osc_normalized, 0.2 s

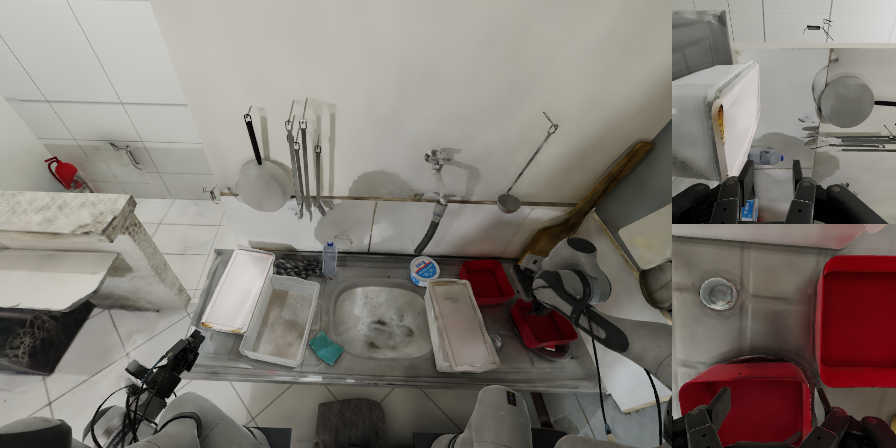R 461 -629 138, 1 -3 -100, 100 7 1, 80. L 284 475 197, 92 -40 1, -1 0 100, 40. Camera -75 52 1162, 65 1 -76, 2 -100 1

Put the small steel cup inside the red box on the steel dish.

[-0.203, 0.252, -0.050, -0.040, -0.014, -0.038, -0.79, 0.000, 0.000, 0.000, 0.000, 0.000, 0.000, 0.10]
